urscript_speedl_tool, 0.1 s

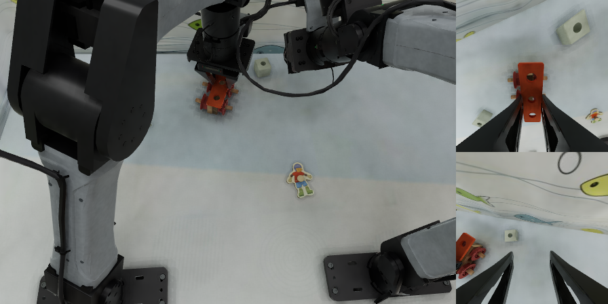R 153 476 412, -14 82 56, 97 1 23, 56. L 3 507 371, 2 100 2, 96 -2 -29, 30. Camera 574, 3 92 40, 100 -3 0

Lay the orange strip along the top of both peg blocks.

speedl(in_tool([0.000, 0.000, 0.000, 0.00, 0.00, 0.00]), a=5) # right
rq_move(110) # right
speedl(in_tool([0.002, 0.006, 0.003, 0.00, 0.00, 0.00]), a=5) # left
rq_move(206) # left
